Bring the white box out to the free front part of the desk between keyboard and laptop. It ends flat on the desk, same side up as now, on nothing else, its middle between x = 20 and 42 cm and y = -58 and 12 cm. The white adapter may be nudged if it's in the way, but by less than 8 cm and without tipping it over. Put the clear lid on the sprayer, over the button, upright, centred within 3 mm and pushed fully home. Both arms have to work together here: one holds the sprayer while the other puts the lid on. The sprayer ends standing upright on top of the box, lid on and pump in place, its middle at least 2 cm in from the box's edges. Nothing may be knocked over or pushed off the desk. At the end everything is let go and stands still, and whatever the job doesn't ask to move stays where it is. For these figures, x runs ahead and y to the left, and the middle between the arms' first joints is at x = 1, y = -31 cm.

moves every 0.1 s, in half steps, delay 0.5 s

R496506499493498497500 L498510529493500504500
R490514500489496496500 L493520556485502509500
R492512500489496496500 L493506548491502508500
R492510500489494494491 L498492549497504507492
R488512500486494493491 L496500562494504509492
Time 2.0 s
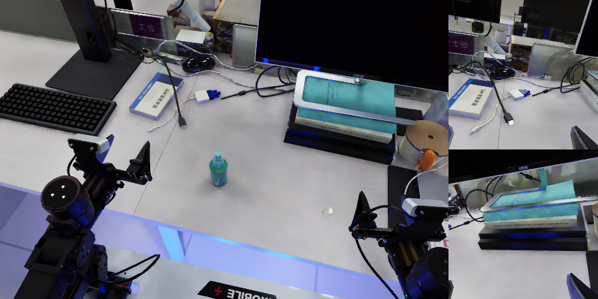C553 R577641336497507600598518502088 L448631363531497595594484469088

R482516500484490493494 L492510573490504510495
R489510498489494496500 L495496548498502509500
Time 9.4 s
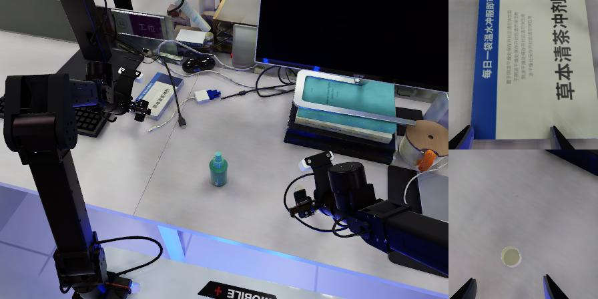C553 R547669353474571565593501536052 L431676427522578558593501464057

R493510516 L505488495494498501500
R486522533 L513464502495498503500
R486524533502500502493 L538464519498498511500
R489522527505500503493 L564460546511502514500
R493514518 L561462551516502511500
R498516509 L554484548514500511500
R501520504 L553496553515498513500
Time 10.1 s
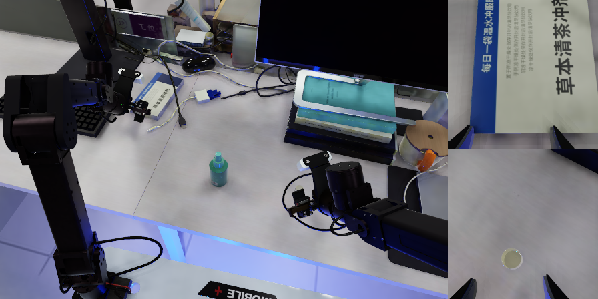C553 R546671354475572564593501536052 L431676425520581555593501465057

R502516502 L543506544514500507500
R502504502 L528522529512502498500
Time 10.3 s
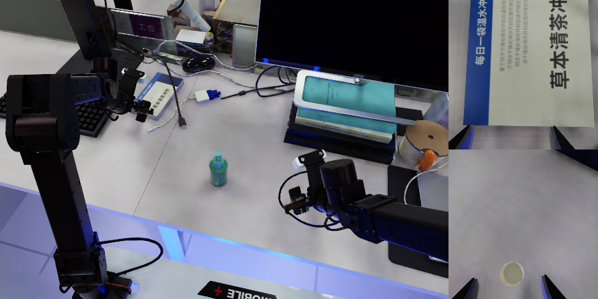C553 R545674357474572564593501536047 L434675425515584552594505465057

R502500502502500500460 L517530515507502495500
R502500500500500500460 L513520516507502495500
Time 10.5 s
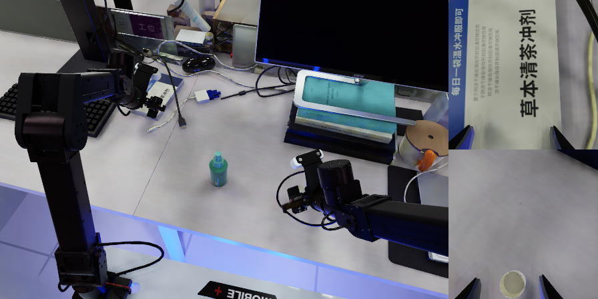C553 R544675358474572565593501536045 L439674427514584553593509463057

R502500500500500500470 L513528512505502493500
R502502500500502500482 L513538506501502494500
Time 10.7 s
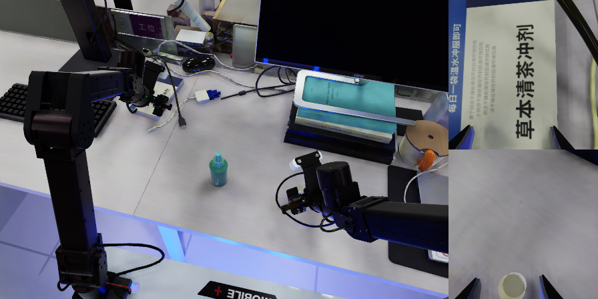C553 R544678358474571565593501536045 L442675432506583556592517465056

R500478500500502500482 L512536500499504494500
R498458500500502500482 L513536493495504493500
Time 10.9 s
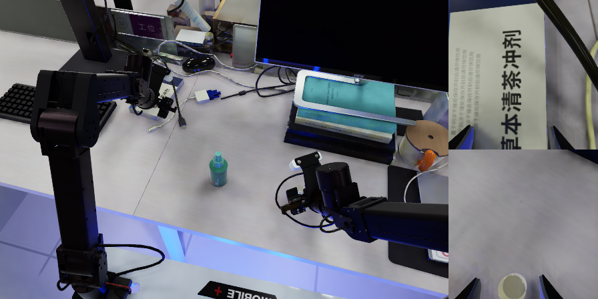C553 R544678359473571565593501536038 L444678433506582557592518465056

R498450502 L512534489491504494500
R500470498 L512534487491504494500
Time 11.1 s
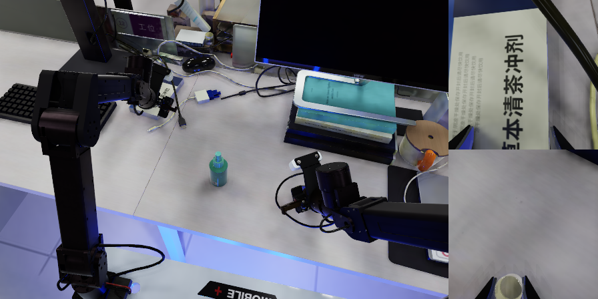C553 R544678359473571565593501537020 L444678434505581559592519466056

R501480496 L511536486491504494500
R502478498 L511534486491504494500
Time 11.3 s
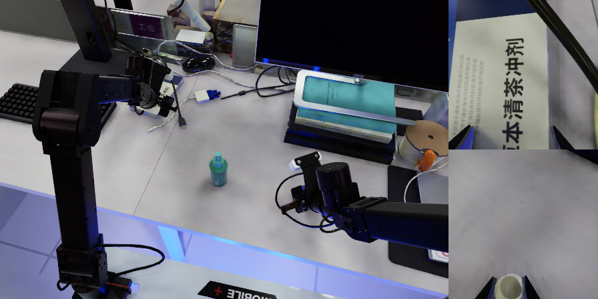C553 R544677358473571565593501537020 L444678436505578562592521467056

R500474502 L511534486490504492500
R500480500 L511536486488504492500
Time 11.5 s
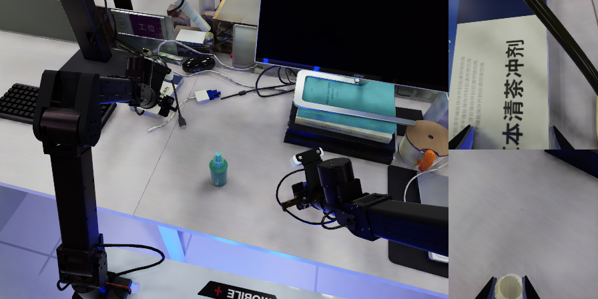C553 R543673359473570566593501537020 L444678436505577563592521467056

R502484500 L513534485488504492500
R502482500 L513534485490504492500
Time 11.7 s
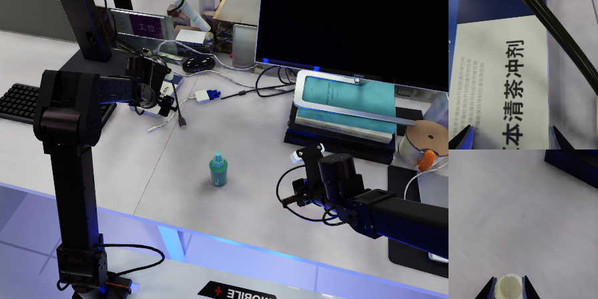C553 R543670359473571565593501537020 L444678436505577563592521467056

R500480502 L513536485490504492500
R500482502 L513536485490504492500
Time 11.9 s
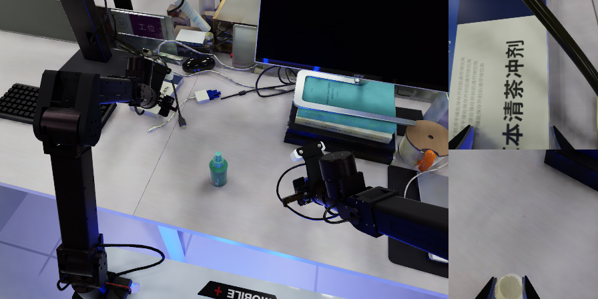C553 R543668359473571565593501537020 L444678437505577563592521467056

R500488500 L513534485488504492500
R502494500 L513534485488504492500
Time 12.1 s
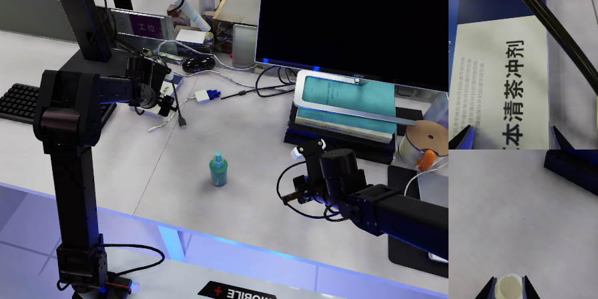C553 R543666359473571565593501537020 L444678437505577563592521467056

L513534485490504492500
R502496502 L513536485491504494500
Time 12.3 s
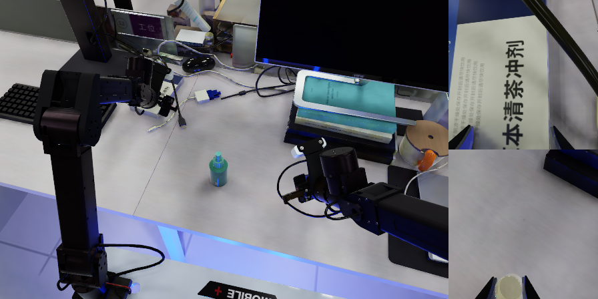C553 R543665359473571565593501537020 L444678437505577563592521467056

R502496502 L513536485490504492500
R502496502 L513534485488504492500
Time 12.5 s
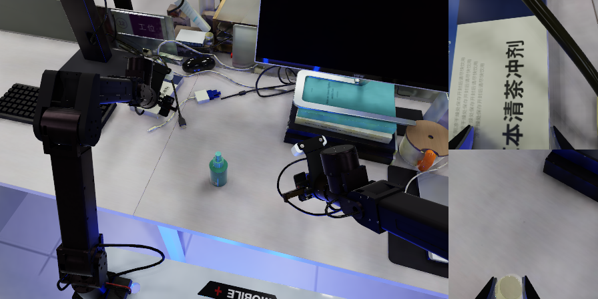C553 R543664359473571565593501537020 L444678437505577563592521467056

L513534485488504492500
L511534486488504492500
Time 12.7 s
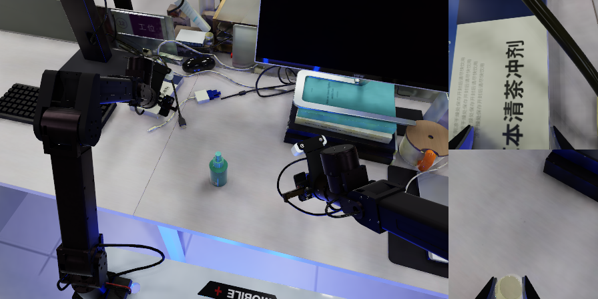C553 R543664359473571565593501537020 L444678437505577563592521467056

L513534485491504494500
L513534485491504494500
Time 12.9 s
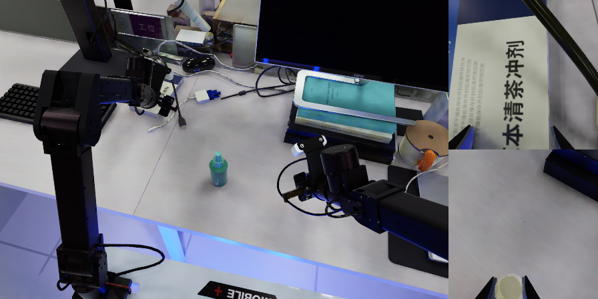C553 R543664359473571565593501537020 L444678437505577563592521467056

R487490498500490500490 L501536473490502492500
R477482496500482500490 L490536459490502492500
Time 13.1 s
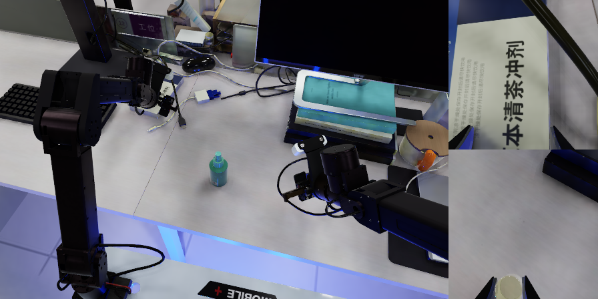C553 R543663359474571565593501537020 L444678437505577563592521467056

R462472495500472500490 L480536449487502494500
R454468493500466500490 L472538440483500497500
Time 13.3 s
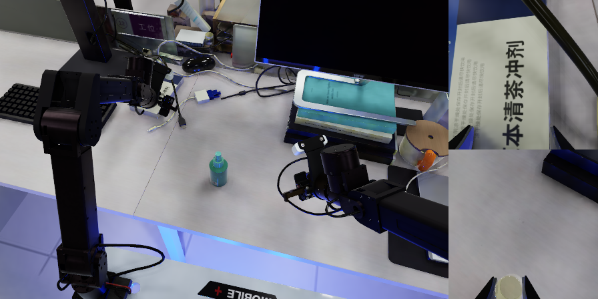C553 R543663359474571565593501536020 L444678437505577563592521467056

R451468491500462500490 L468540439484498499500
R451470489498460498490 L465540438484498499500
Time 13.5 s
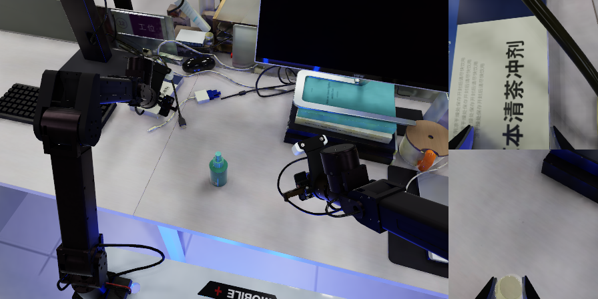C553 R543663359474571565593501536020 L444678437505577564592521467056

R453472487498460498490 L462540434482496500500
R453472487498460498490 L460540432482496500500
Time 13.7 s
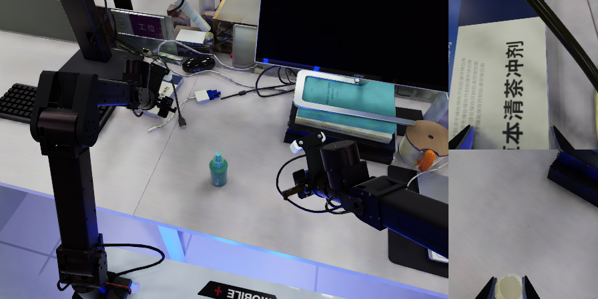C553 R541661359470571564591501541020 L443678435508575566592520466056

R453472487498460498490 L461540428482494500500
R451470487498460500490 L462540424482494500500
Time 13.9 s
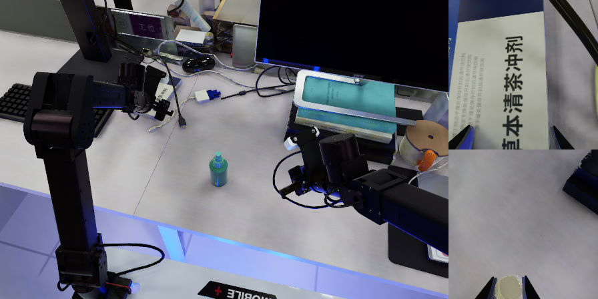C553 R537657359464570561587501550020 L442678432509575566591520465056

R455474487498464500490 L466540423482494500500
R463480487498468500490 L474540430482496500500
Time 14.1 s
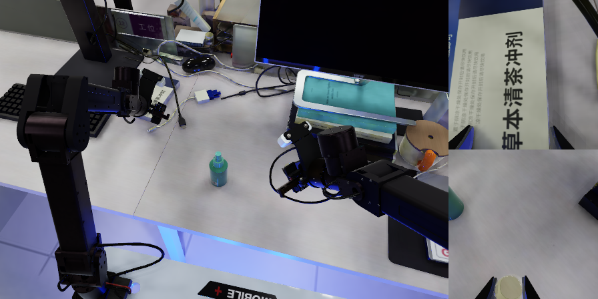C553 R533654359459570558582501557020 L440678430510575566591520464056

R469484488498474498490 L479540437482496500500
R480492490498482500490 L486538450482496500500
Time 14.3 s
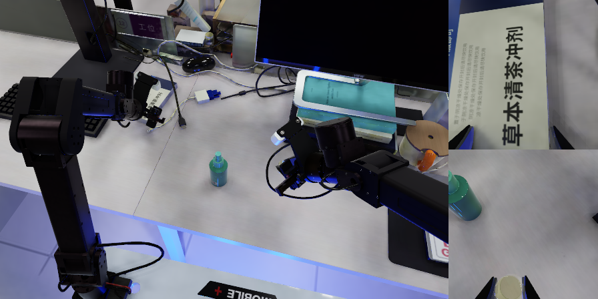C553 R528650358451571551573501568020 L437678425510575566591519464056

R486496491498488500490 L486538452481496498500
R488498492498490500490 L488538451481496498500
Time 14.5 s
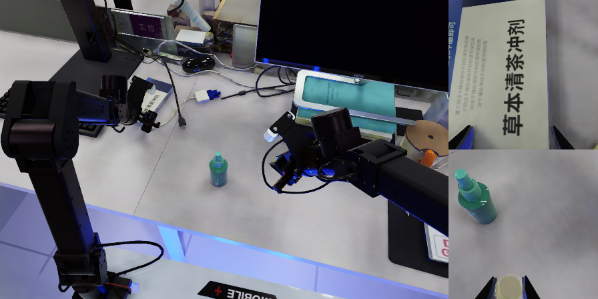C553 R524646358446571546565501576020 L434678421510574566591520464056

R487496494498490500490 L488538451481494498500
R486498493498490502490 L488538451481494498500
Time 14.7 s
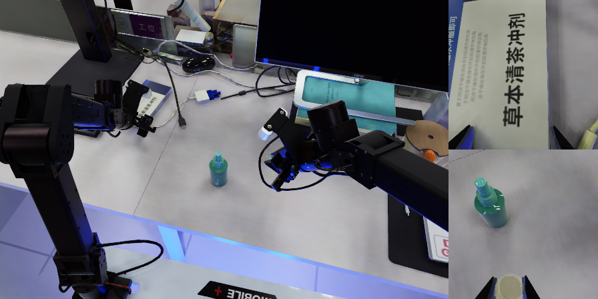C553 R521645358443571542560501580020 L432678418510574566591520464056

R488498492498490502490 L488538451481494498500
R489496494498490502490 L489538453481496498500
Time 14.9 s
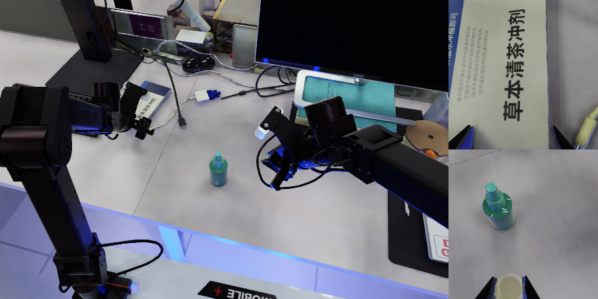C553 R519643357441571539555500583020 L431678416509574566591521464056

R489496494498490500490 L491538455481496498500
R491500494498492500490 L492538459481496498500
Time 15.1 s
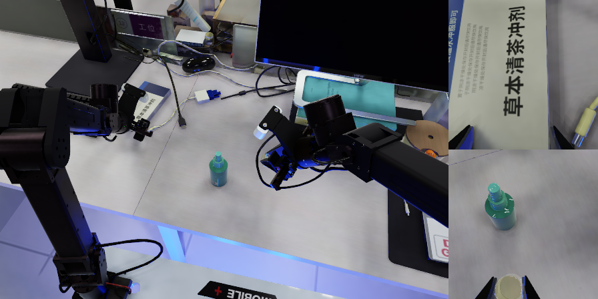C553 R519643357441571538554500584020 L430678414509574566591521464056

R493502493496494503490 L495536464481496498500
R495502495 L495538466481494498500
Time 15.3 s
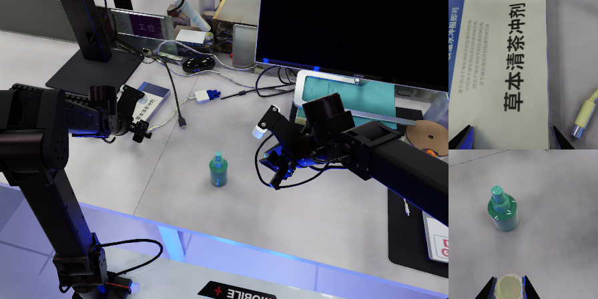C553 R518642357440571537552500585020 L430678413509574566591521464056

R495502495 L495538466481494498500
R495502497 L495536466481494498500
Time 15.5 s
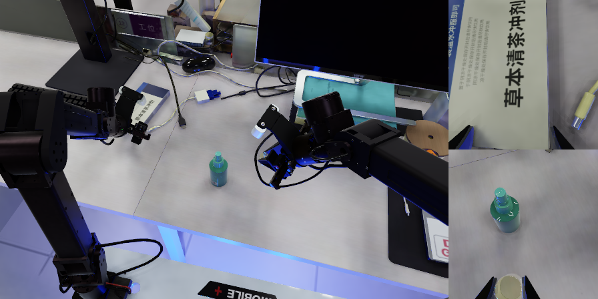C553 R518642357439571535551500586020 L429678412509574566591521464056

R495502497 L495536466481494498500
R497500496 L495538466481494498500
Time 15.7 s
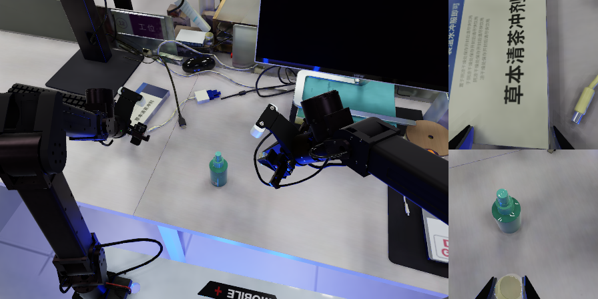C553 R517641357439571535550500587020 L429678411509574567591521464056

L495538466479494498500
L496536468481494498500
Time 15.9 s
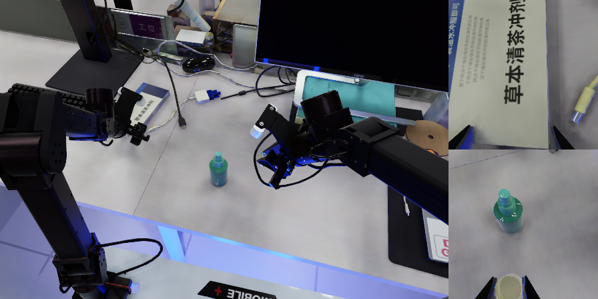C553 R517642357439571534549501587020 L429678411509574567591521464056

L495538466481494498500
L495538466481494498500
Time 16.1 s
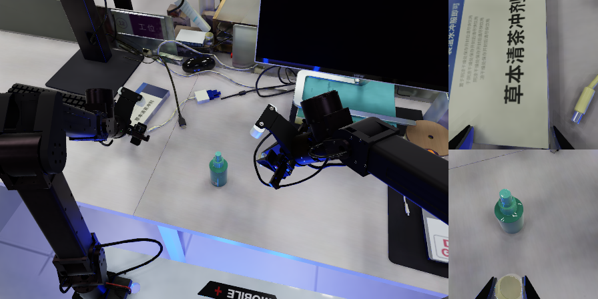C553 R517642356438571533549502587020 L429678411509574567591521464056

L498512480481494498500
L502486489481494498500
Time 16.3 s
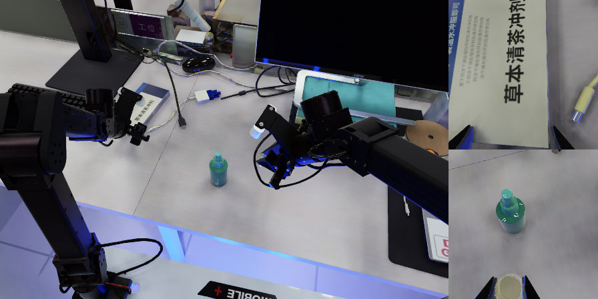C553 R517642356438571533548502588020 L429678411509574567591521464056

L503462514483496497500
L507438546491498496500
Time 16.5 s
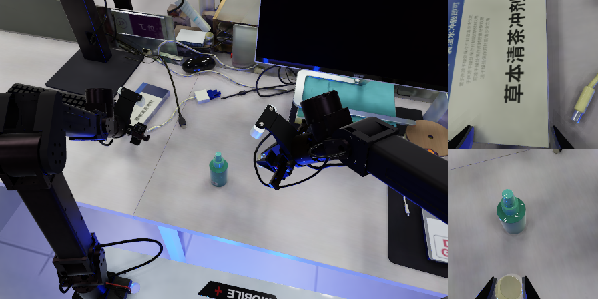C553 R516642356437571532548502588020 L429678411509574566591521464056

L512440579504502489494
L510460592507504486494
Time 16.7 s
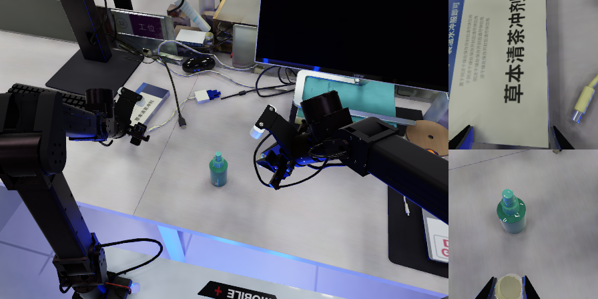C553 R516642356437571532548502588020 L429678411509575566591521464056

L512480583507504482500
L511478586509504482487
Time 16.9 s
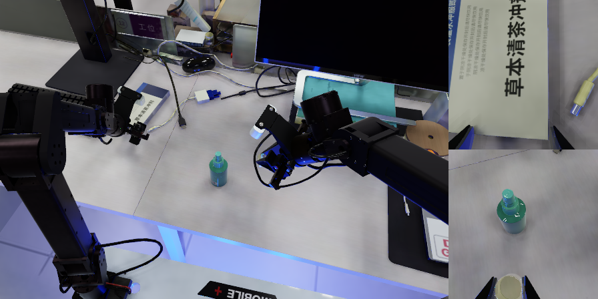C553 R516642356437571532548502588020 L428677409507580559592518464056

L512478591509504482488
L514480589509506482493
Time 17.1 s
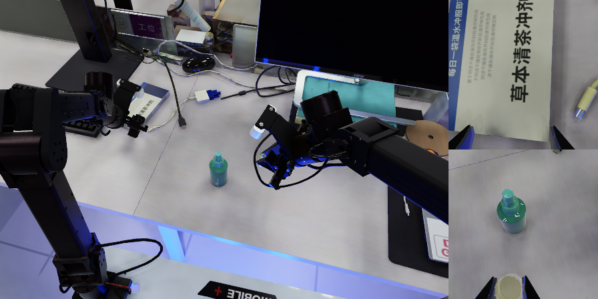C553 R516642356437571532548502588020 L427673413507583556592516465055

L517484586509506482493
L522482589509504484494
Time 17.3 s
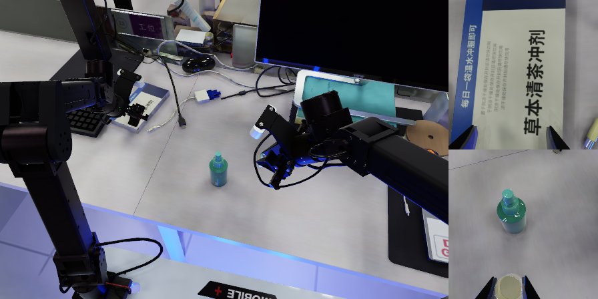C553 R516642356437571532548502588020 L428672420509583555592513464051

L523480573510504488500
L527480564510504490500
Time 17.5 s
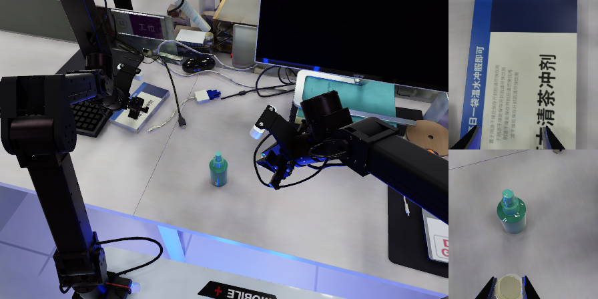C553 R516642356437571532548502588020 L428672427513583554593509464043

L531480563511504492500
L530482561511504494500
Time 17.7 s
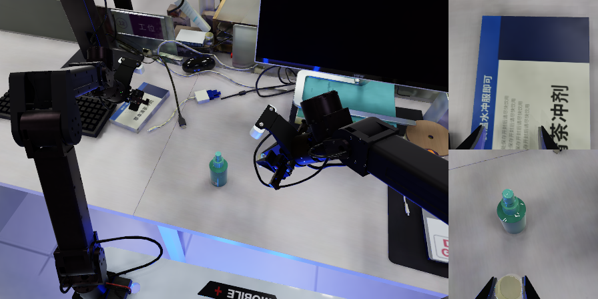C553 R516642356437571532548502588020 L428673434517583553593505463038

L525480542509502494500
L520478537509502496500
